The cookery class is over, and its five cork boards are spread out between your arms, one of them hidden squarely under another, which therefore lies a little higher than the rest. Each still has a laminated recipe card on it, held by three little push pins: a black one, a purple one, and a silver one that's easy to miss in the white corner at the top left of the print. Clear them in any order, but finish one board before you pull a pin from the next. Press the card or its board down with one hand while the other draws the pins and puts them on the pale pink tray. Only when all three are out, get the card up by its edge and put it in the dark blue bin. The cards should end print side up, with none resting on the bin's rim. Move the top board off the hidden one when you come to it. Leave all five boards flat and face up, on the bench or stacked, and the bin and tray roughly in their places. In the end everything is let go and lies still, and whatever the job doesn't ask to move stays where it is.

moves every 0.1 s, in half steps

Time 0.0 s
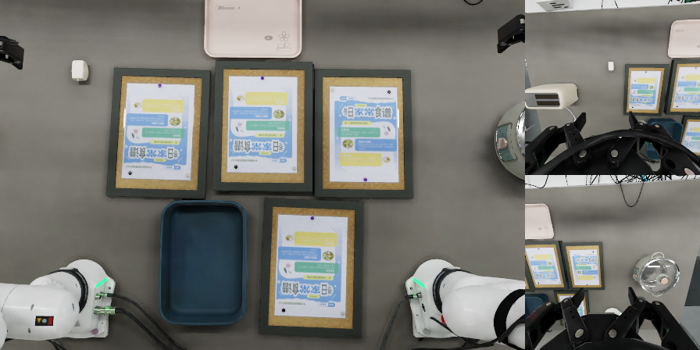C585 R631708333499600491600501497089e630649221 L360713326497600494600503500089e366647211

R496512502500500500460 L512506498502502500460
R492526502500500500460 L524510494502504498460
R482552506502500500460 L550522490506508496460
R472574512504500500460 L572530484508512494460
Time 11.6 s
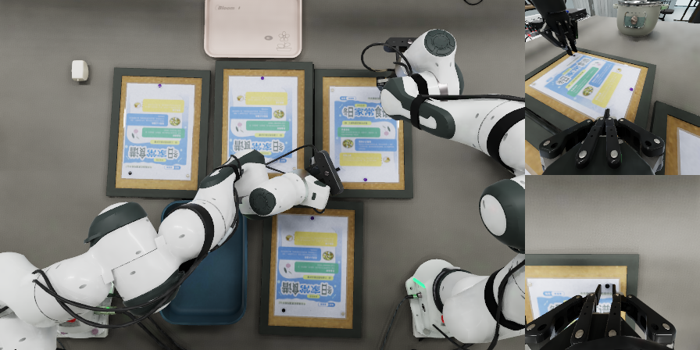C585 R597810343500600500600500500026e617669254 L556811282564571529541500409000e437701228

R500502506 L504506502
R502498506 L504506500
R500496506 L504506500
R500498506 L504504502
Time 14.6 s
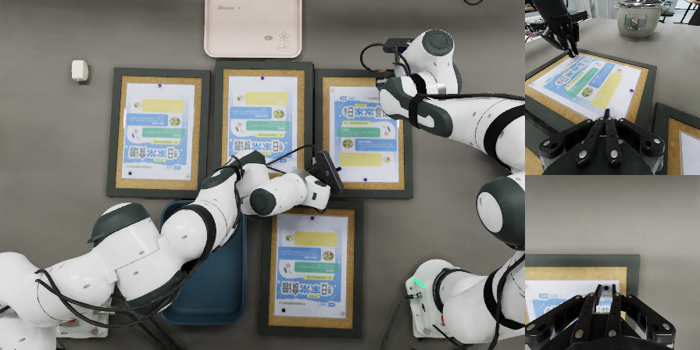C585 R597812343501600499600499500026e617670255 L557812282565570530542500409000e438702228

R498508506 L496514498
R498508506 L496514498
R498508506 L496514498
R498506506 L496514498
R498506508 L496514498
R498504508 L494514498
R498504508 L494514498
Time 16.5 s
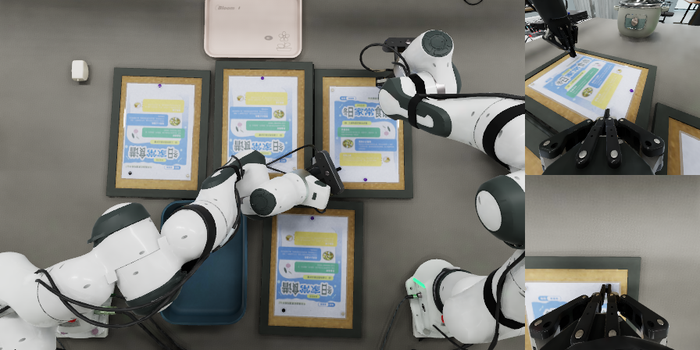C585 R597813344501600500600499500009e617671255 L557812282565570530542500409000e438703228

R500504496 L494514498
R500504496 L494514498
R500504496 L494514498
R500504496 L494514498
R500504496 L494514498
R500504496 L494514498
R500504496 L494514498
R500504496 L494514498
R500504496 L494514498
R500504496 L494514498
R500504496 L494514498
R500504496 L494514498
R500504496 L494514498
R500492496 L494514498
R500480496 L494514498
R500462496 L494514498
R500446496 L494514498
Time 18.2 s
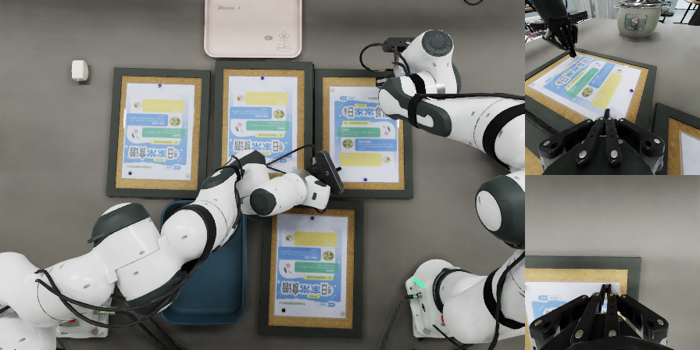C585 R597812344501600500600499501009e617671255 L557812282565570530542500409000e438703228

R496428498500502502491 L494514498
R492410500 L494514498
R466404512506502504491 L494514498
R440406522510502506491 L494514498
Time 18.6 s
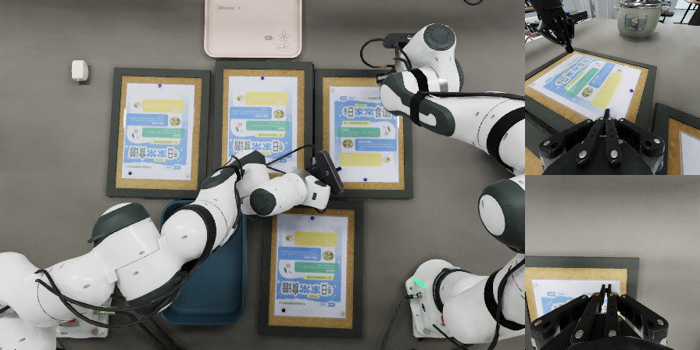C585 R595807346500600500600500502009e617669254 L557812282565570530542500409000e438703228

R432418522510502506491 L494514498
R420436526510504506491 L494514498
R414450530508506508491 L494514498
R410458536510506508491 L494514498
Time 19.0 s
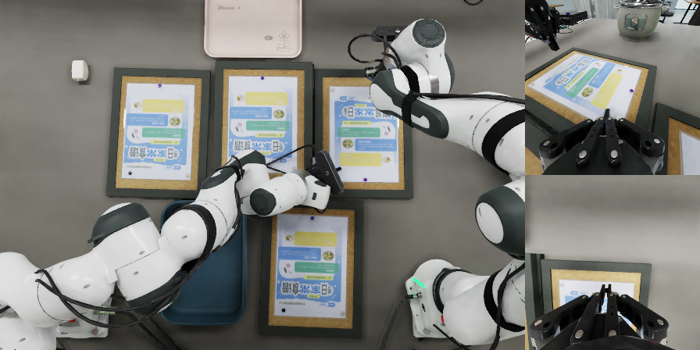C585 R584801349498600504600502504009e614668252 L557812282565570530542500409000e438703228

R428466534508508508491 L494514498
R426474540508508508491 L494514498
R420478544508508508491 L494514498
R408478552510508508491 L494514498
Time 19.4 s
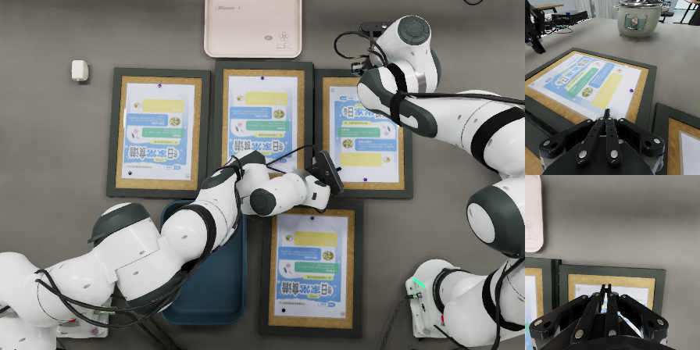C585 R574800352496600507600504504009e611670253 L557812282565570530542500409000e438703228

R422478546510508508491 L494514498
R418476548510508508491 L494514498
R416476550512508510491 L494514498
R408474556512508510491 L494514498
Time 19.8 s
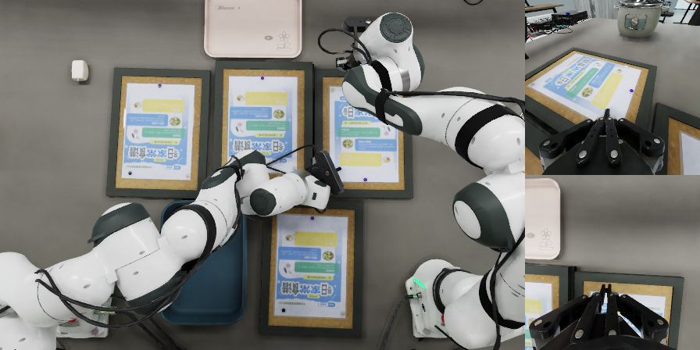C585 R564800356494599509600505504009e608674256 L557812282565570530542500409000e438703228

R422474548512508508491 L494514498
R418474550512506508491 L494514498
R414474552512506510491 L494514498
R408474558514506510491 L494514498
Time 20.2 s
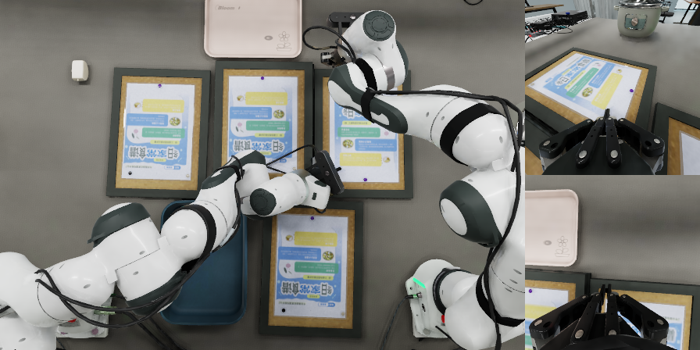C585 R553800360492599513600508504009e603678258 L557812282565570530542500409000e438703228

R422474552512508508491 L494514498
R418474552512508508491 L494514498
R414474554512508508491 L494514498
R408472560514506510491 L494514498
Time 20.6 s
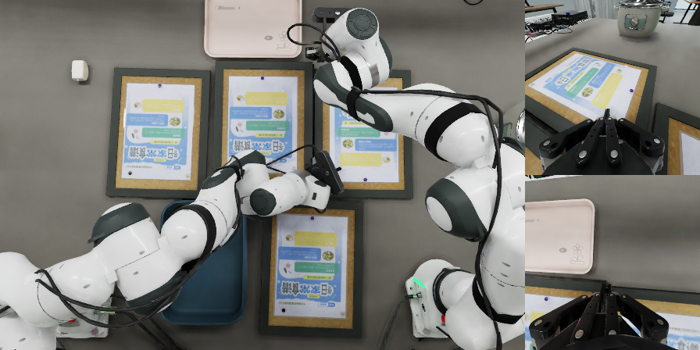C585 R542801365489598516599510504009e599684260 L557812282565570530542500409000e438703228

R424472552512506508491 L494514498
R422472554512506508491 L494514498
R418472556512506508491 L494514498
R410472560514506508491 L494514498
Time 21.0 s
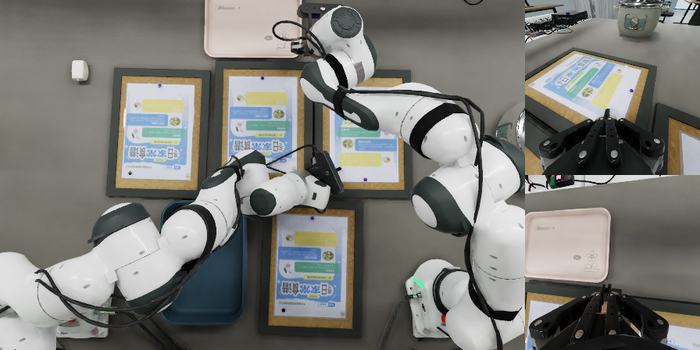C585 R531801370486597520599513505009e595690262 L557812282565570530542500409000e438703228

R424472552512506506491 L494514498
R422480552510506506491 L494514498
R422484552510508506491 L494514498
R426484554512508506491 L494514498
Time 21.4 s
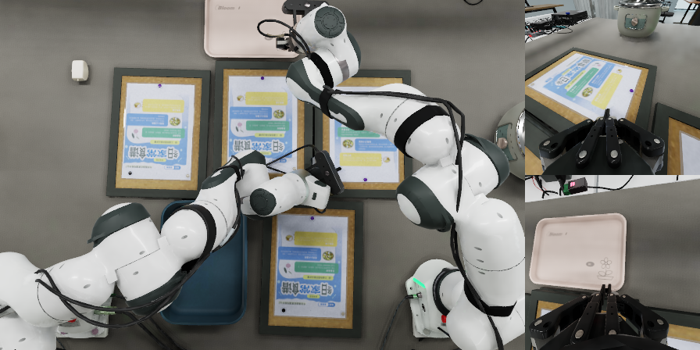C585 R518803375483596524599516505009e590700264 L557812282565570530542500409000e438703228

R440498548510506504491 L494514498
R460506538510506504491 L494514498
R476502532508506502491 L494514498
R486496528506508502491 L494514498
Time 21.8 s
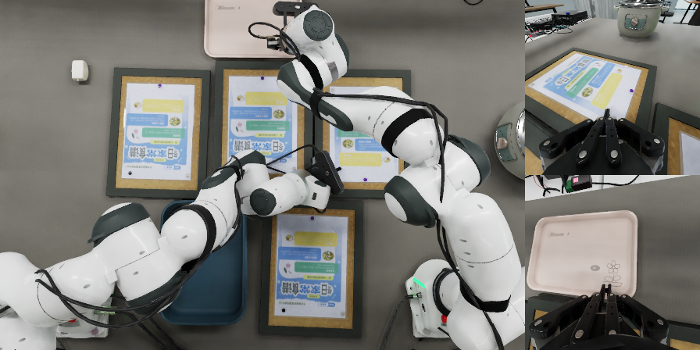C585 R513809377482595525598517506009e587710265 L557812282565570530542500409000e438703228

R488488528508508502491 L494514498
R488482526508506502491 L494514498
R488480524508506502491 L494514498
R488480522508506504491 L494514498
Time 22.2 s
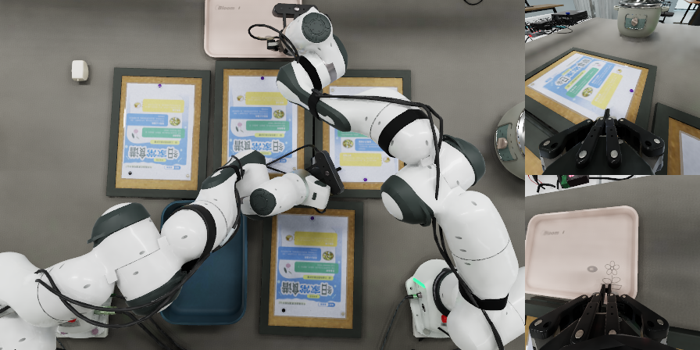C585 R513813377483595525598517505009e587713266 L557812282565570530542500409000e438703228

R488480522508506504491 L494514498
R488482522508506504491 L494514498
R488486522508506504491 L494514498
R488484522508506504491 L494514498
R488484522508506504491 L494514498
R488484522508506504491 L494514498
R488484522508506504491 L494514498
R488484522508506504491 L494514498
R488484522508506504491 L494514498
R488484522508506504491 L494514498
R488484520508506504491 L494514498
R488484520508506504491 L494514498
R488484520508506504491 L494514498
R488484520506506504491 L494514498
R488484520508506504491 L494514498
R488484520506506504491 L494514498
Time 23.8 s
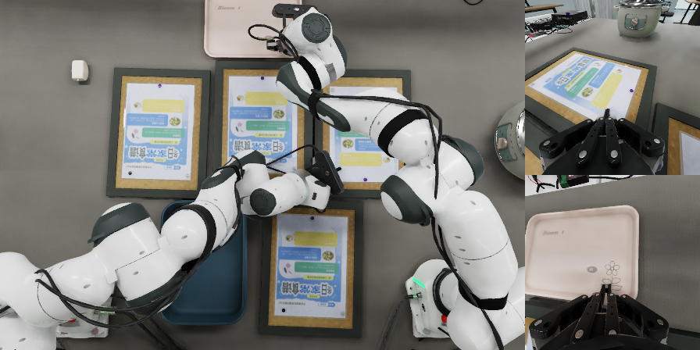C585 R513813378483595525598517505009e587714266 L557812282565570530542500409000e438703228

R488484520506506504517 L494514498
R488484520506506504517 L494514498
R490484520506506504517 L494514498
R490482518506506502507 L494514498
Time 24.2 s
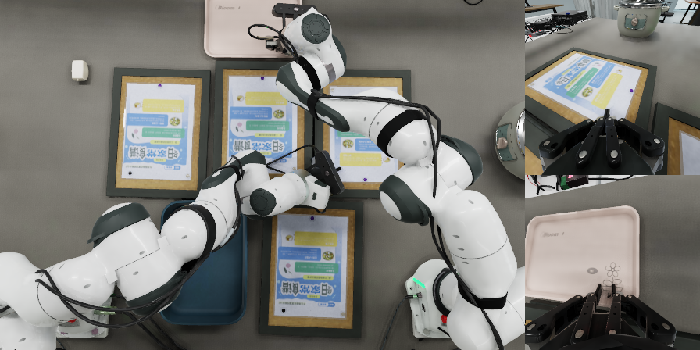C585 R512814379482595527598518504026e586715266 L557812282565570530542500409000e438703228

R494480514506504502500 L494514498
R496482508 L494514498
R498484504 L494514498
R502490500 L494514498
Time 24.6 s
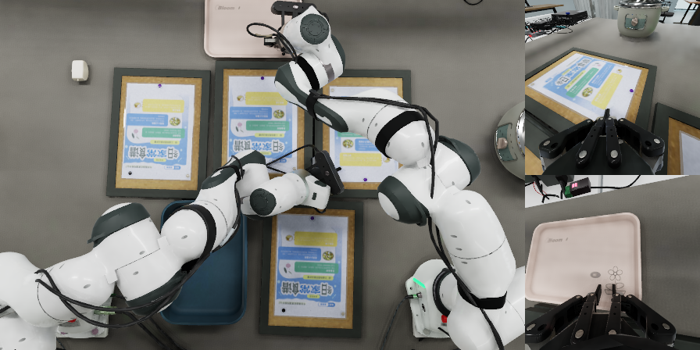C585 R511812381481594529598519503026e586716266 L557812282565570530542500409000e438703228

R504492498 L494514498
R506496496 L494514498
R504496494 L494514498
R504496494 L494514498
R504496494 L494514498
R504484494 L494514498
R504472492 L494514498
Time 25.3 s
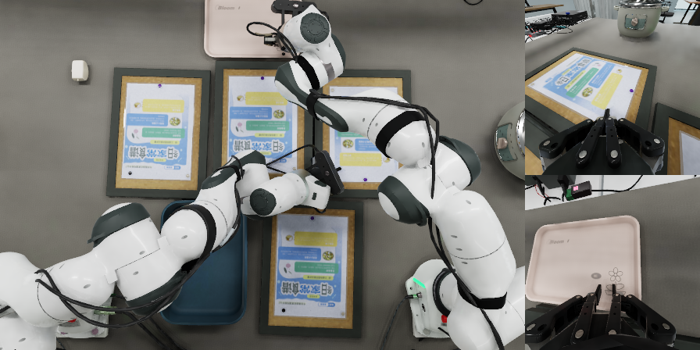C585 R511810381481594530598519503026e586715266 L557812282565570530542500409000e438703228

R508450488496500498500 L494514498
R512432484494500496500 L494514498
R536434464490500494500 L494514498
R556444446486500490500 L494514498
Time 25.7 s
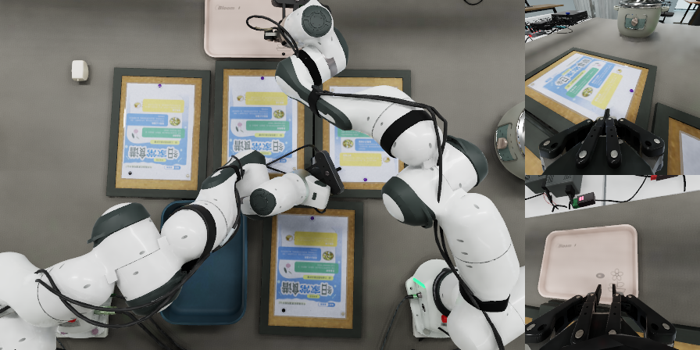C585 R512802381482594529598518503026e587709265 L557812282565570530542500409000e438703228

R570460432482500490500 L494514498
R582478422480498488500 L494514498
R586488416480498490500 L494514498
R588496412480498490500 L494514498
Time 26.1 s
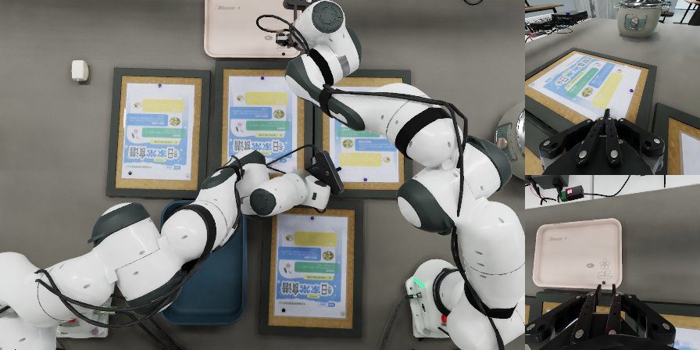C585 R522797373487597523599513500026e590696262 L557812282565570530542500409000e438703228

R568500426484496492500 L494514498
R566500424484494492500 L494514498
R566500424484492492500 L494514498
R574500420482492492500 L494514498
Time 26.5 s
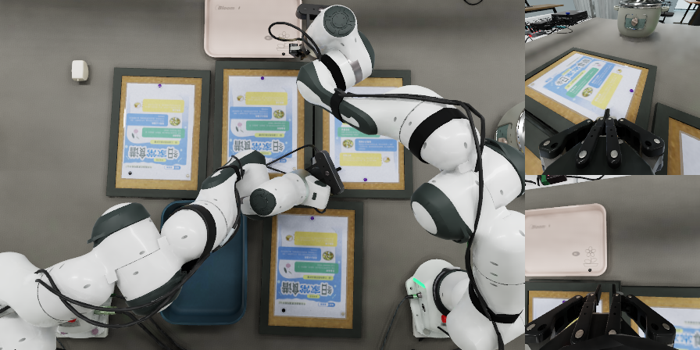C585 R532798364492598516600508498026e594687259 L557812282565570530542500409000e438703228

R562498432486494494500 L494514498
R564498432486494494500 L494514498
R564500428484494494500 L494514498
R570504422482492492500 L494514498
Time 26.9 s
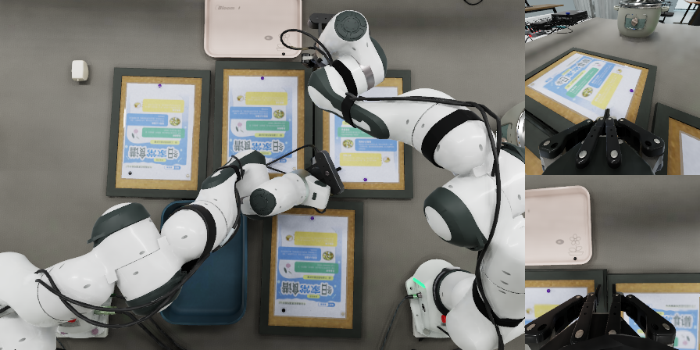C585 R542799356496599510600504497026e597680256 L557812282565570530542500409000e438703228

R558502436486492494500 L494514498
R550514444486492496500 L494514498
R542524452488492496500 L494514498
R536532456488494496500 L494514498
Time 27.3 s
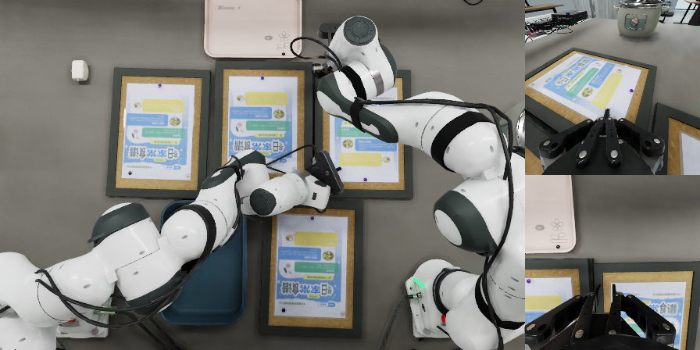C585 R550801349500600504600500498026e600677255 L557812282565570530542500409000e438703228

R524526468492494498500 L494514498
R514526478494494500500 L494514498
R506524488496492502500 L494514498
R502524494498492502500 L494514498
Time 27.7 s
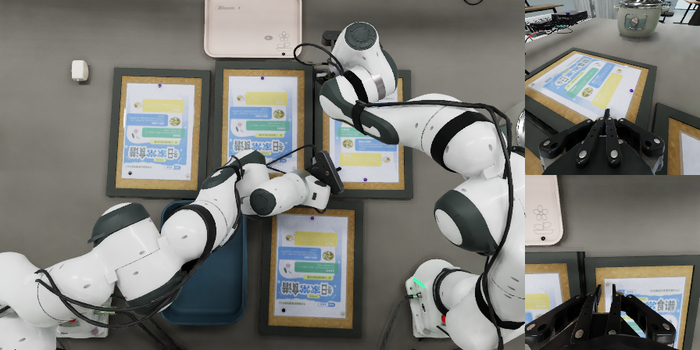C585 R553805345502600501600498497026e600677255 L557812282565570530542500409000e438703228

R500524498498492502500 L494514498
R496522502498494504500 L494514498
R494524504500494504500 L494514498
R494528508500494504500 L494514498
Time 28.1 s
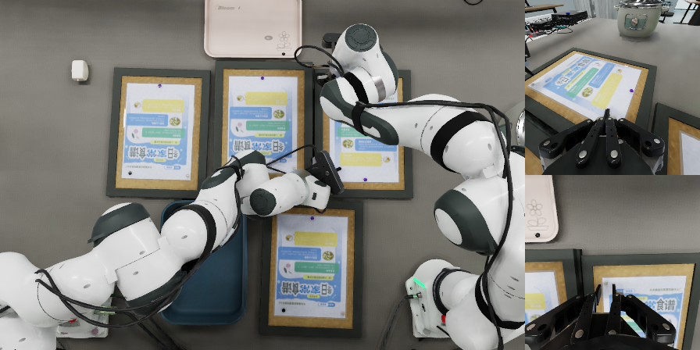C585 R554806344502600500600498498026e600677255 L557812282565570530542500409000e438703228

R492530508500494504500 L494514498
R492532508500494504500 L494514498
R492528510500492504500 L494514498
R492522510502494504500 L494514498
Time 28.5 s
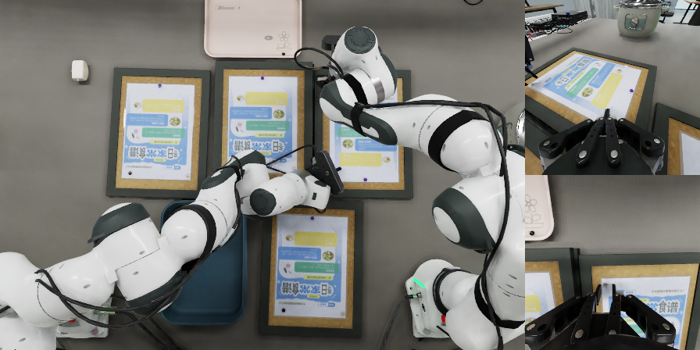C585 R554809344502600499600498498026e600678256 L557812282565570530542500409000e438703228

R490516512502494504500 L494514498
R490512512502494504500 L494514498
R492512510500494504500 L494514498
R492512510500494504500 L494514498
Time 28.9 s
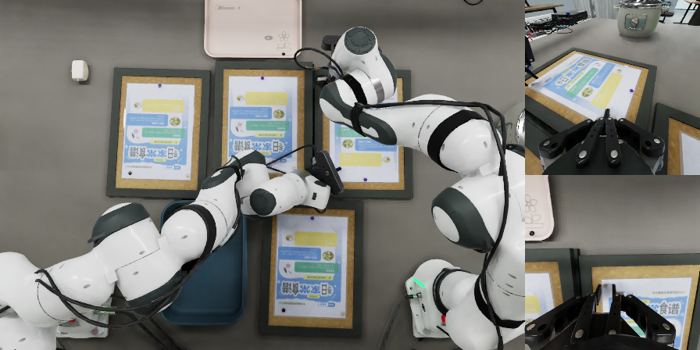C585 R554810344502600500600498498026e600678256 L557812282565570530542500409000e438703228

R492510508500494504500 L494514498
R492508508 L494514498
R490506506 L494514498
R490502504 L494514498
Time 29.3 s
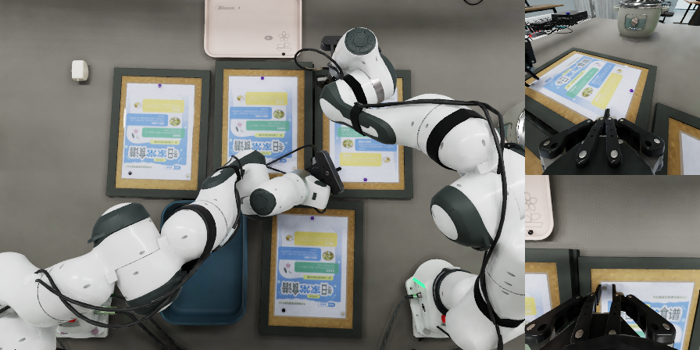C585 R554811345502600501600498501026e600679257 L557812282565570530542500409000e438703228

R490498502 L494514498
R492498498 L494514498
R494498496 L494514498
R498498496 L494514498
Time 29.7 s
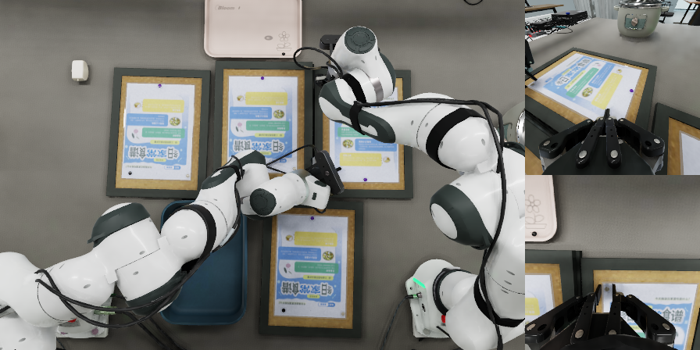C585 R553811345500600500600500501026e600680257 L557812282565570530542500409000e438703228

R500500496 L494514498
L494514498
L494514498
L494514498
L494514498
L494514498
L494514498
L494514498
L494514498
L494514498
L494514498
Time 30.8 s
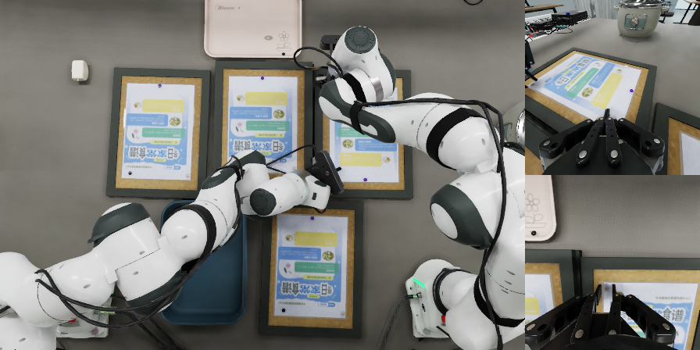C585 R553811345500600500600500501026e600680257 L557812282565570530542500409000e438703228

L494514498
L494514498
R500502500 L494514498
L494514498
R500504500 L494514498
R500504500 L494514498
R500506500 L494514498
R500506500 L494514498
R500506500 L494514498
R500506500 L494514498
R500506502 L494514498
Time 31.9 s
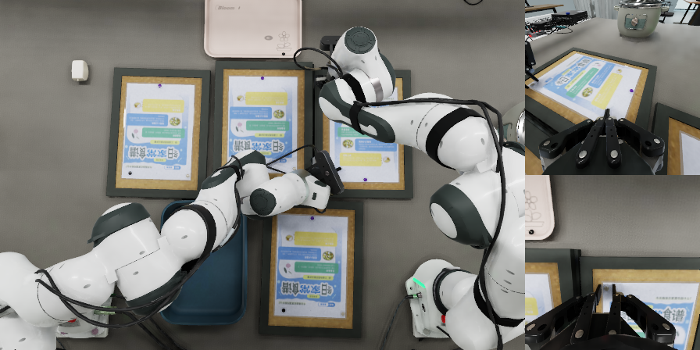C585 R553812345500600499600500501026e600680257 L557812282565570530542500409000e438703228

R500506502 L494514498
R498506502 L494514498
R498504504 L494514498
R498504504 L494514498
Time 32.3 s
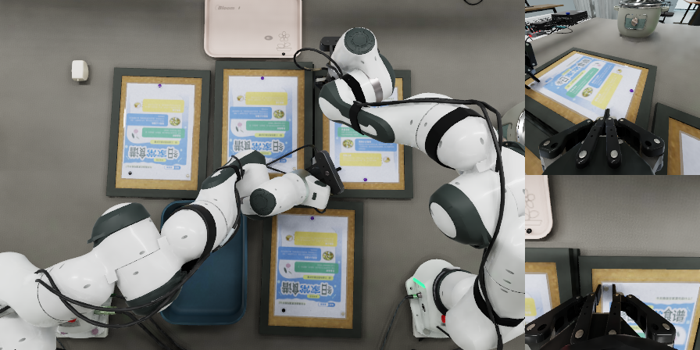C585 R553813344500600499600500501026e599680257 L557812282565570530542500409000e438703228

R498504504 L494514498
R498504504 L494514498
R498504504 L494514498
R498504504 L494514498
R498504504 L494514498
R498504504 L494514498
R500504502 L494514498
R500504502500500500474 L494514498
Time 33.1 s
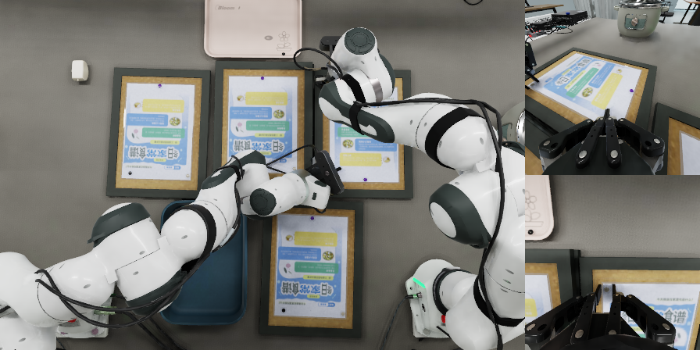C585 R553813345500600500600500501026e599680258 L557812282565570530542500409000e438703228

R500504500500500500474 L494514498
R500504500500500500475 L494514498
R500506498500500498491 L494514498
R500506498500500498491 L494514498
R500504498500500498491 L494514498
R500504498 L494514498
R500504498 L494514498
R500504498 L494514498
R500504498 L494514498
R500504498 L494514498
R500504498 L494514498
R500504498 L494514498
R500504498 L494514498
R500504498 L494514498
R500504498 L494514498
R500504498 L494514498
R500504498 L494514498
R500504498 L494514498
R500504498 L494514498
R500504498 L494514498
R500504498 L494514498
R500504498 L494514498
R500492498 L494514498
R500482498 L494514498
R500464498 L494514498
R500446498 L494514498
R496428502500500500491 L494514498
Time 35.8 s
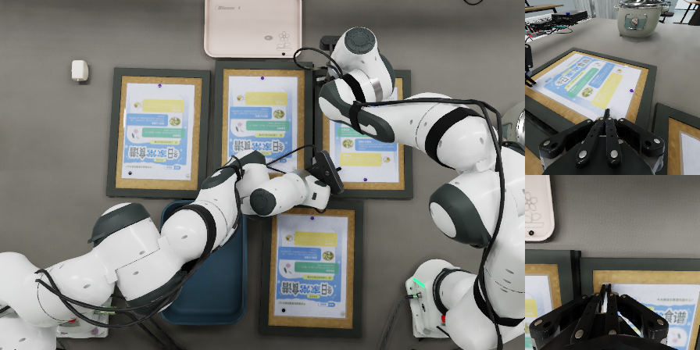C585 R553812345500600500600500501009e599680258 L557812282565570530542500409000e438703228

R494410504502500500491 L494514498
R474402524508500504491 L494514498
R456402542512500508491 L494514498
R456418542512502508491 L494514498
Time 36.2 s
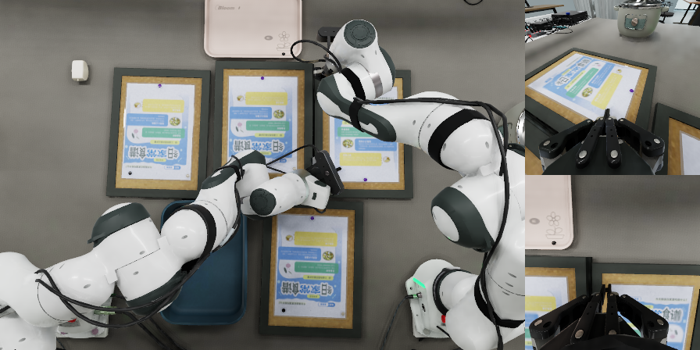C585 R548804350498600504600502502009e599679256 L557812283565570530542500409000e438703228

R448438548512502508491 L494514498
R442456554514502510491 L494514498
R432468564516504510491 L494514498
R444478556514504510491 L494514498
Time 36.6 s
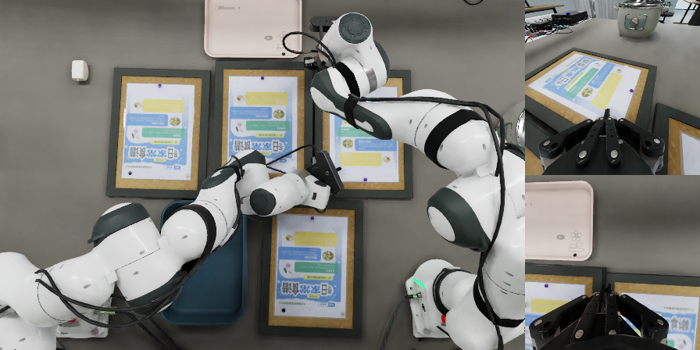C585 R540799357493599511600506503009e598680257 L557812283565570530542500409000e438703228

R440484562512506510491 L494514498
R438482568514506510491 L494514498
R430478576516506512491 L494514498
R440478564514506510491 L494514498
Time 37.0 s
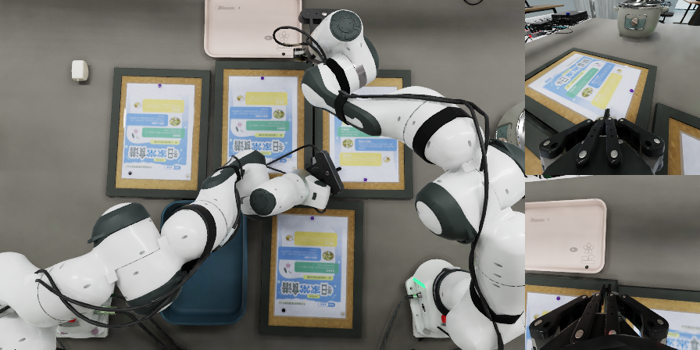C585 R532800365489598518599510504009e595687260 L557812283565570530542500409000e438703228

R438478566514506510491 L494514498
R434478570514506510491 L494514498
R428476578516506512491 L494514498
R440478568514506510491 L494514498
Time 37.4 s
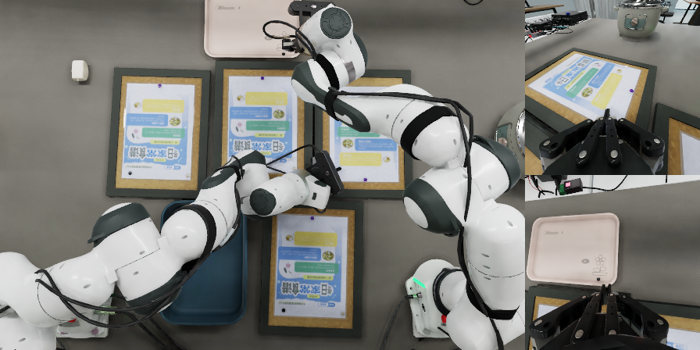C585 R523800373485596524599514505009e592695262 L557812283565570530542500409000e438703228

R438486570516506510491 L494514498
R438490572516506512491 L494514498
R438490574518506512491 L494514498
R452504562514506510491 L494514498
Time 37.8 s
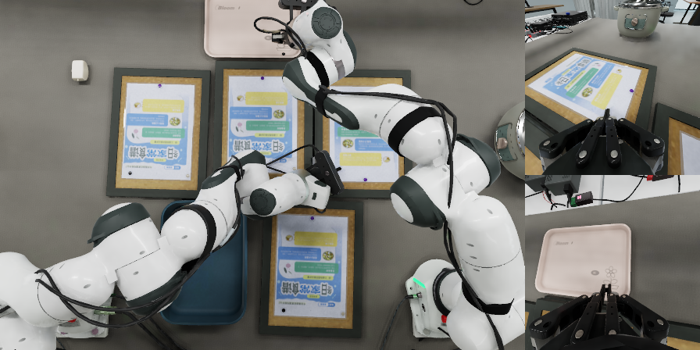C585 R515803380480593530598519505009e589705265 L557812283565570530542500409000e438703228

R466512546512504506491 L494514498
R480508534508504504491 L494514498
R488502526506504504491 L494514498
R492494522506506502491 L494514498
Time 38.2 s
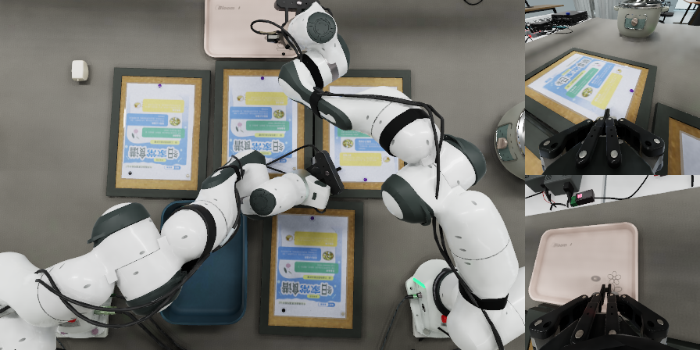C585 R512809383479592532598520506009e587714266 L557812283565570530542500409000e438703228

R494488520504506502491 L494514498
R494486518504504502491 L494514498
R496486518504504502491 L494514498
R496486516504504502491 L494514498
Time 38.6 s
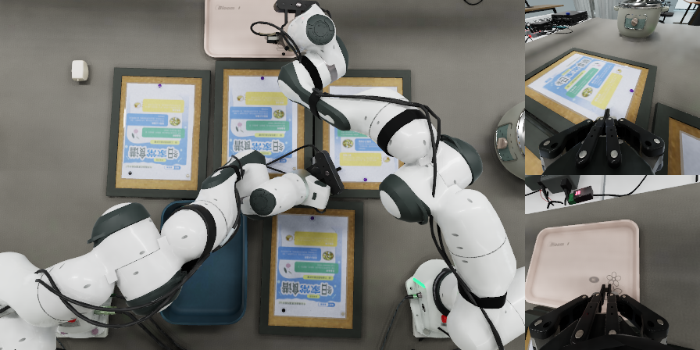C585 R512812384479592532598521506009e587716267 L557812283565570530542500409000e438703228

R496488516504504502491 L494514498
R496486516 L494514498
R496482514 L494514498
R496482514 L494514498
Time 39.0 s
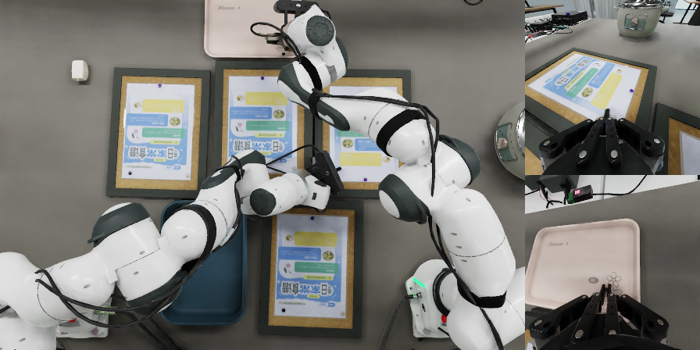C585 R512813384478592533598521506009e587718267 L557812283565570530542500409000e438703228

R498482514 L494514498
R498482514 L494514498
R498482512 L494514498
R498482512 L494514498
R498482512 L494514498
R498482510 L494514498
R500486508 L494514498
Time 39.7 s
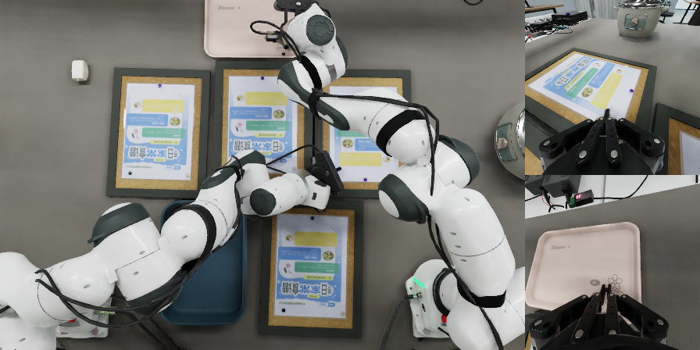C585 R511812385478591534597522505009e587718267 L557812283565570530542500409000e438703228

R502490504 L494514498
R502496498 L494514498
R502500496 L494514498
R502502494 L494514498
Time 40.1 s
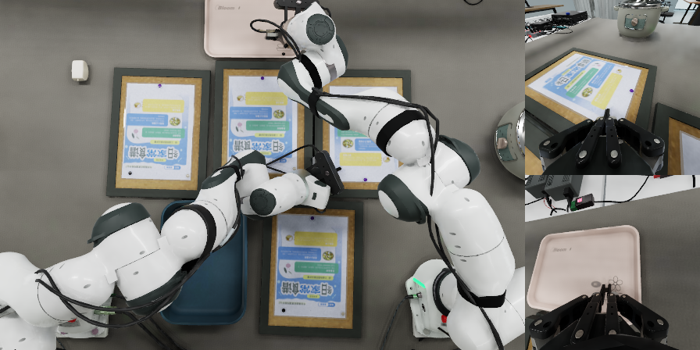C585 R511811386478591535597522504009e587718267 L557812283565570530542500409000e438703228

R504502496 L494514498
R504502496 L494514498
R504502496 L494514498
R504500498 L494514498
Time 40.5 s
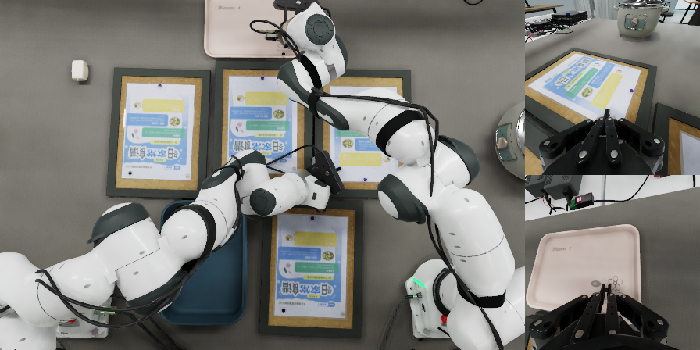C585 R511811386478591535598522504009e587718267 L557812283565570530542500409000e438703228

L494514498
L494514498
R502498498500500498517 L494514498
R502498498500500498517 L494514498
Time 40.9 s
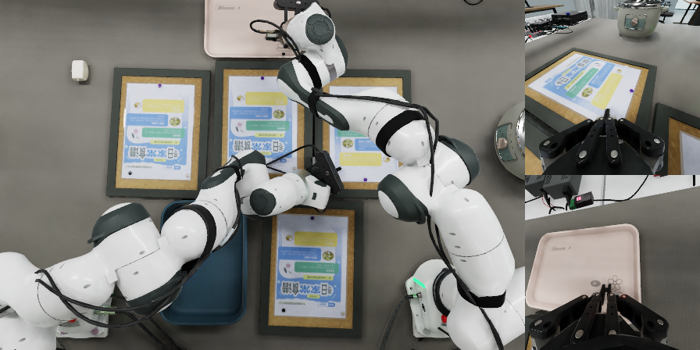C585 R512811386478591534598521504014e587718267 L557812283565570530542500409000e438703228

R502498500500500498517 L494514498
R500498500500500500507 L494514498
L494514498
L494514498
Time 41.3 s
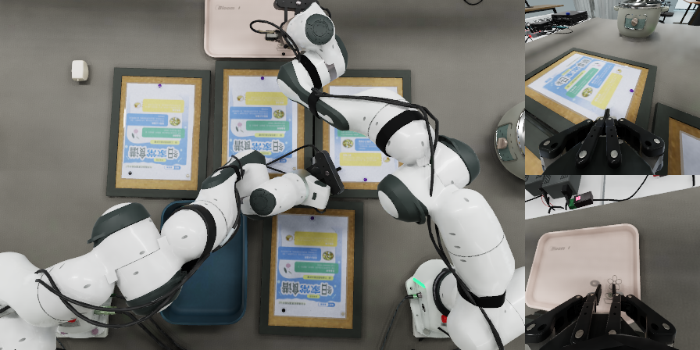C585 R512811386479591534598521504026e587718267 L557812283565570530542500409000e438703228

L494514498
L494514498
L494514498
L494514498
L494514498
L494514498
L494514498
R500486498 L494514498
R500472498 L494514498
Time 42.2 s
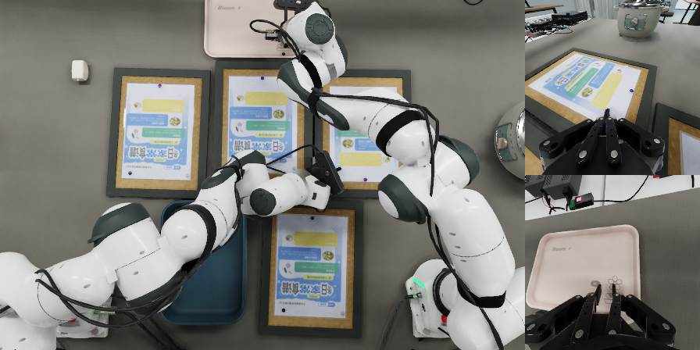C585 R512811386479591535598521504026e587718267 L557812283565570530542500409000e438703228

R504448494 L494514498
R510430486498500498500 L494514498
R530436460494500496500 L494514498
R550450436490500494500 L494514498
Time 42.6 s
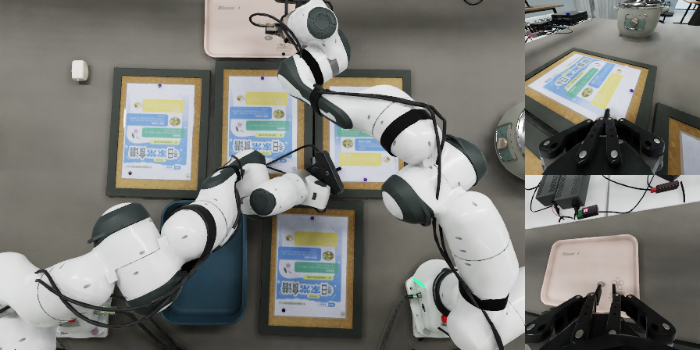C585 R512801386478591535598522505026e587710266 L557812283565570530542500409000e438703228

R564466418488500492500 L494514498
R576482408488500492500 L494514498
R581490404490500494500 L494514498
R583496402490500494500 L494514498
